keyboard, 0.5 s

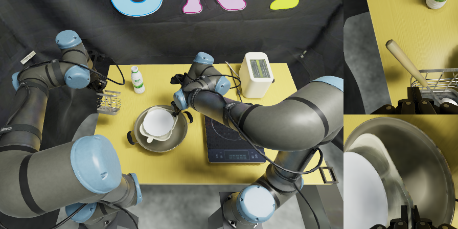R -1 873 543, -40 87 -30, 70 49 52, 8. L -355 756 597, 2 100 9, 98 0 -18, 3. Camera 999, -2 85 53, 100 2 0

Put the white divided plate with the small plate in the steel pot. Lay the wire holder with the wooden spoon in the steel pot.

R> a1 f26 s2 i3 l5 x8 L> x3
